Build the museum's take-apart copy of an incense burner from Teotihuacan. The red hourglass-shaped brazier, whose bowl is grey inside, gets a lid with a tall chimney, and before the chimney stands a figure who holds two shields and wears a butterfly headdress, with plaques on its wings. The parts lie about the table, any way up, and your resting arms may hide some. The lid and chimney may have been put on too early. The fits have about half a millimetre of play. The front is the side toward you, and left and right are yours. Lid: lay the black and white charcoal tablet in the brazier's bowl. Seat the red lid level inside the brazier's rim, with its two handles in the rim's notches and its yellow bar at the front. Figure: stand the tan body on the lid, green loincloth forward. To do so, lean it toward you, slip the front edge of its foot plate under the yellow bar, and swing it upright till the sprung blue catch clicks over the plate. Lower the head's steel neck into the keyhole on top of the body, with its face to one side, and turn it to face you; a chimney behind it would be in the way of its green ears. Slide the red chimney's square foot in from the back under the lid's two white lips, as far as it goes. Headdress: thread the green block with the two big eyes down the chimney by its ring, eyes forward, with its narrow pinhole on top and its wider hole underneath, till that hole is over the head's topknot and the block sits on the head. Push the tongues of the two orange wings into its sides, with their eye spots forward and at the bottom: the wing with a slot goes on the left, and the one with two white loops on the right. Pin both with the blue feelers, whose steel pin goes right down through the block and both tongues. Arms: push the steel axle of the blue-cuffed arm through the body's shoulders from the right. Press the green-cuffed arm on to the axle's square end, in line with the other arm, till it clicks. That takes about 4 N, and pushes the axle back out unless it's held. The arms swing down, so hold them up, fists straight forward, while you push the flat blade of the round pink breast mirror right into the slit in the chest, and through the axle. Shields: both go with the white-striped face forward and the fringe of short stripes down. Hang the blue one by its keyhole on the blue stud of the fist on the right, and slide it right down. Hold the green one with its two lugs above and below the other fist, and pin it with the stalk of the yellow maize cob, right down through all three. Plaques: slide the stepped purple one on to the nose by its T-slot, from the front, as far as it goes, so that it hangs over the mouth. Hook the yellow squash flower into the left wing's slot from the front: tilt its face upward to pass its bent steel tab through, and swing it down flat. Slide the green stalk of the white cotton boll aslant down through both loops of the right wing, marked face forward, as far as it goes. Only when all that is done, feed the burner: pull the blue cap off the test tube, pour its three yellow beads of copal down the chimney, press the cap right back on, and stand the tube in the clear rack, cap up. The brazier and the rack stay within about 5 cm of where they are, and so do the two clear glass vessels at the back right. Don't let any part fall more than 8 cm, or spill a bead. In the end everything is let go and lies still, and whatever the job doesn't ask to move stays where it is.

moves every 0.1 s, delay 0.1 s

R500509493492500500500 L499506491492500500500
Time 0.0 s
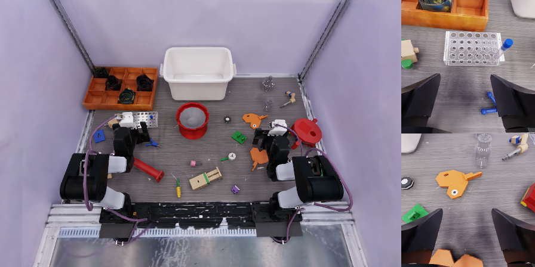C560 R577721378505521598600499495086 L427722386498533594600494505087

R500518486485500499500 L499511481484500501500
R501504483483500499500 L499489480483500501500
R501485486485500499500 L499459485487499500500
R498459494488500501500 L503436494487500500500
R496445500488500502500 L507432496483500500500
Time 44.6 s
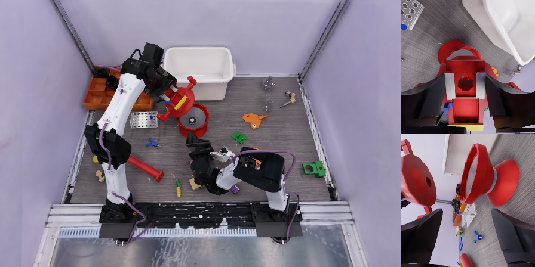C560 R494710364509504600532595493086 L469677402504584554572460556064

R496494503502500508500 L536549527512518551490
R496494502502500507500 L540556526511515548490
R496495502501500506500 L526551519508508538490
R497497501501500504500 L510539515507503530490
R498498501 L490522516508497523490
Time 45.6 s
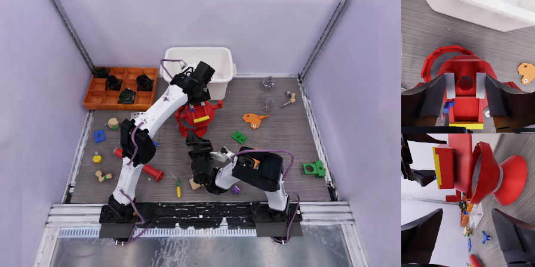C560 R493708365509503600524597495086 L495693404495577564596487524064

L472511512505491517490
L474511511504491516490
L476510509504492514490
L479505507504493512490
L481496505505494509490
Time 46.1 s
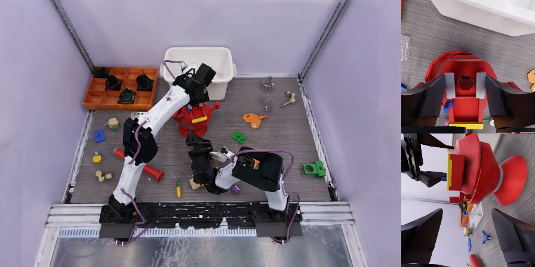C560 R493708365509503600524597495086 L493697406488576564596493526064

L482495504505494509490
L483496503504495508490
L487497502503496507490
L491498500501498504490
L495496499
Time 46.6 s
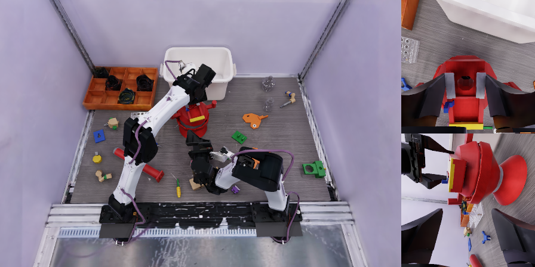C560 R493708365509503600524597495086 L489696407480572566595499530064

L498497499
L499498498
L499498498
L500498498
L500498499
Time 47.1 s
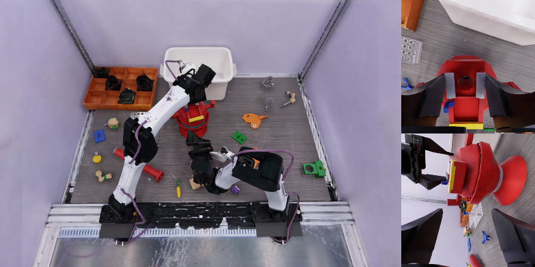C560 R493708365509503600525597495086 L488696407479572566595500531064

L500498499
L500497499
L501498500
L501498500
L501498500
L499499500498499498490
L497500501495497497490
L498502500493497496490
L500504501491496494490
L504512499489496494490
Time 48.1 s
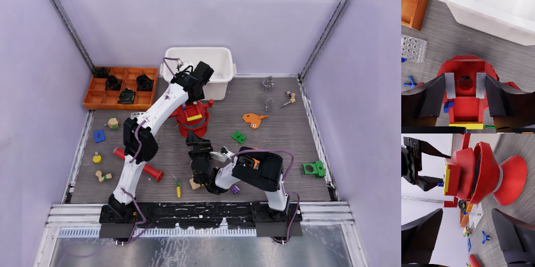C560 R493708365509503600525597495086 L485693408478574564594500533064

L506519495486497494490
L506523493486498495490
L505523490487498496490
L504520489489499497490
L504516490492499497490
